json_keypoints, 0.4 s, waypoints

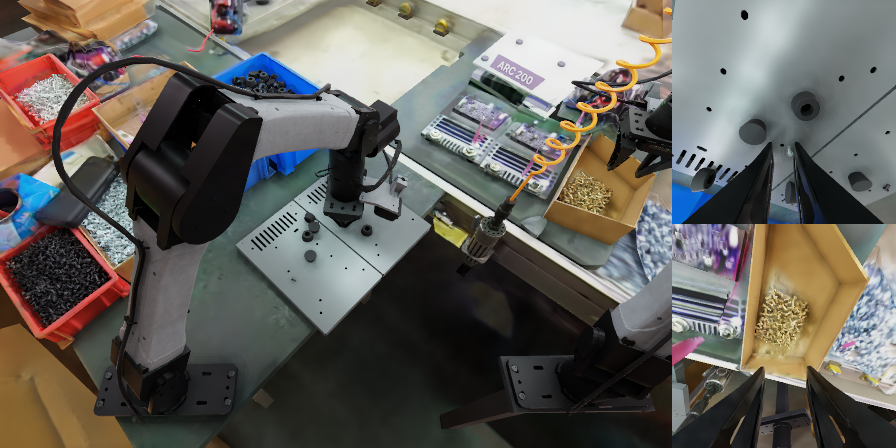R 335 -464 128, -1 1 -100, -38 -92 -1, 44. L 300 36 31, 1 0 -100, -99 15 -1, 24. Camera -91 62 614, 54 -1 -84, -2 -100 0
{"right": {"points": [337.1, -465.2, 248.3, 347.7, -434.0, 128.6, 323.0, -493.1, 128.1]}, "left": {"points": [297.9, 36.3, 151.1, 277.9, 39.4, 30.8, 321.1, 32.7, 31.4]}}

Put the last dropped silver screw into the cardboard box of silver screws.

{"right": {"points": [336.9, -465.1, 248.4, 347.8, -433.4, 128.6, 322.7, -493.5, 128.2]}, "left": {"points": [295.8, 39.7, 145.0, 274.9, 44.2, 25.2, 315.1, 37.2, 24.8]}}
